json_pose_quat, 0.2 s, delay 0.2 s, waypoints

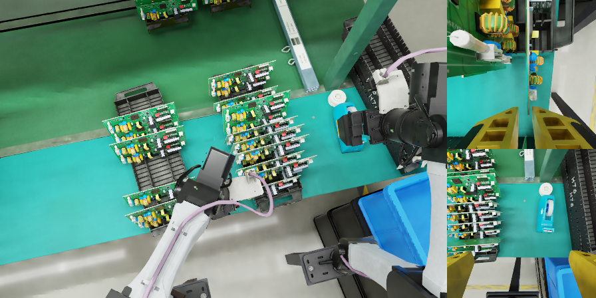R 268 -277 309, 48 0 -88, 0 -100 0, 94. L 224 22 92, 10 -34 -93, -99 -7 -8, 12. Camera 80 71 939, 30 -7 -95, -23 -97 0
{"right": {"position": [0.268, -0.277, 0.309], "rotation": [0.001, -0.969, 0.002, -0.245], "gripper": 0.094}, "left": {"position": [0.224, 0.022, 0.092], "rotation": [0.094, 0.714, -0.676, 0.155], "gripper": 0.012}}

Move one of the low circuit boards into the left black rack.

{"left": {"position": [0.223, 0.009, 0.101], "rotation": [0.117, 0.706, -0.675, 0.182]}}
